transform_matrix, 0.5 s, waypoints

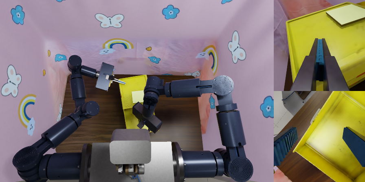R 189 -65 263, -23 5 -97, 70 70 -13, 61. L 469 60 239, -16 -90 -40, -96 24 -15, 0. Camera 25 -15 1257, 36 -1 -93, -1 -100 1
right matrix: -0.679 0.698 -0.227 0.189 0.707 0.705 0.050 -0.065 0.195 -0.126 -0.973 0.263; gripper: 0.061
left matrix: -0.232 -0.959 -0.163 0.469 -0.354 0.239 -0.904 0.060 0.906 -0.152 -0.395 0.239; gripper: 0.000

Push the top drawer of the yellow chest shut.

right matrix: -0.959 0.145 -0.243 0.127 0.142 0.989 0.032 -0.075 0.245 -0.004 -0.969 0.242; gripper: 0.060
left matrix: -0.232 -0.959 -0.164 0.469 -0.355 0.240 -0.903 0.060 0.905 -0.151 -0.397 0.239
